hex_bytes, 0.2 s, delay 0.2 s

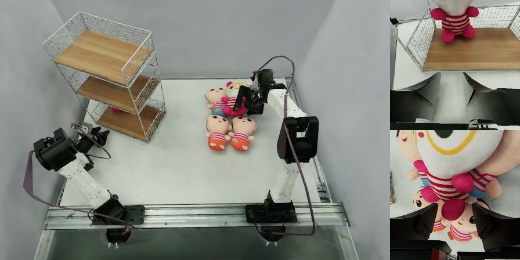R 228 854 613, -32 84 43, 93 38 -4, 72. L -442 921 539, 37 8 93, 93 1 -37, 46. Camera 968, 0 86 51, 100 0 0

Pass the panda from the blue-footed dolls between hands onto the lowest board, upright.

800800800800800800327800800800800800800787
